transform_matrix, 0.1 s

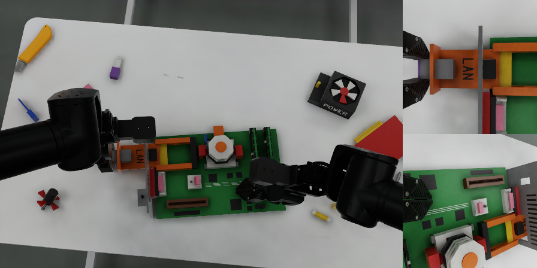R 361 -36 31, 0 57 -82, 100 0 0, 0. L 409 286 35, 0 0 -100, -99 -17 0, 28. Camera 128 38 1158, 31 3 -95, 10 -99 0
right matrix: -0.003 1.000 -0.003 0.361 0.819 0.004 0.574 -0.036 0.574 -0.001 -0.819 0.031; gripper: 0.000
left matrix: 0.171 -0.985 -0.003 0.409 -0.985 -0.171 0.004 0.286 -0.004 0.003 -1.000 0.035; gripper: 0.028

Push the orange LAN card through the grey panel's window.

right matrix: 0.009 1.000 -0.020 0.351 0.835 0.003 0.551 -0.045 0.551 -0.022 -0.834 0.018
left matrix: 0.169 -0.986 -0.006 0.410 -0.986 -0.169 0.000 0.275 -0.001 0.006 -1.000 0.035; gripper: 0.016
